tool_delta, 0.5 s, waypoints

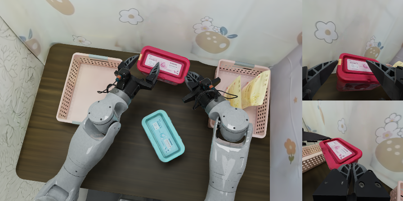R 132 790 313, -48 35 81, 86 0 51, 0. L -15 753 350, 51 18 84, 85 -26 -46, 79. Camera 954, 0 96 26, 100 0 0

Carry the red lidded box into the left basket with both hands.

R558392561519504493500 L538411436513507496499
